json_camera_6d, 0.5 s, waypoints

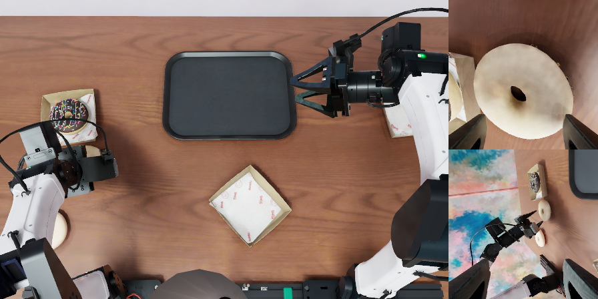R 143 -113 716, -93 -2 37, 33 44 84, 55. L -329 43 875, -8 -4 100, 18 98 5, 53. Camera 890, 1 -36 -93
{"right": {"position": [0.143, -0.113, 0.716], "rotation": [0.183, -0.900, 0.397, 0.326, 0.436, 0.839], "gripper": 0.055}, "left": {"position": [-0.329, 0.043, 0.875], "rotation": [0.981, -0.182, 0.068, 0.179, 0.982, 0.054], "gripper": 0.053}}

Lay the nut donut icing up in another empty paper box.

{"right": {"position": [0.105, -0.102, 0.720], "rotation": [0.098, -0.862, 0.497, 0.314, 0.500, 0.807], "gripper": 0.055}, "left": {"position": [-0.328, 0.050, 0.894], "rotation": [0.981, -0.184, 0.059, 0.183, 0.983, 0.010], "gripper": 0.052}}
